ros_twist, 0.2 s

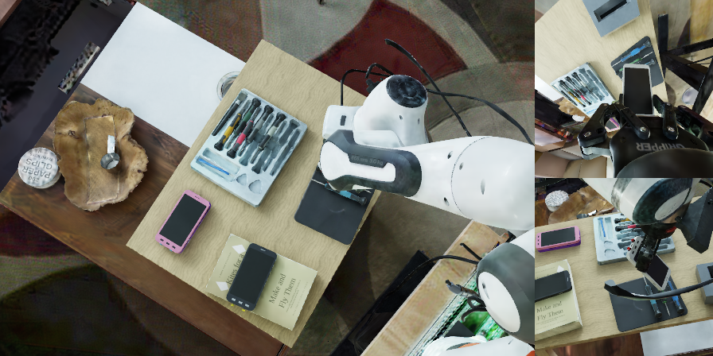R 436 -146 381, 5 25 -97, -96 28 2, 67. Camera 331 192 1643, 16 -17 -97, -74 -68 0

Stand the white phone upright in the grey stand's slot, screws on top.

twist: {linear: {x: -0.003, y: -0.120, z: 0.017}, angular: {x: 0.43, y: -0.08, z: 0.36}}
gripper: {position: 0.026}
